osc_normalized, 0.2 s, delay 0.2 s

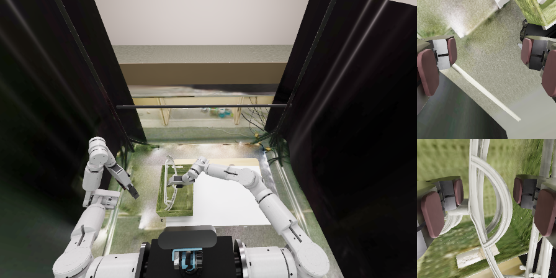R 589 193 64, 32 40 -86, -11 92 39, 85. L 444 434 258, -7 -4 -100, -64 -76 7, 102. Camera -74 -44 1298, 68 -4 -73, -4 -100 1

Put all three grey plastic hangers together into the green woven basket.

[-0.051, -0.060, 0.135, 0.000, 0.000, 0.000, -0.68, 0.000, 0.000, 0.000, 0.000, 0.000, 0.000, -1.00]
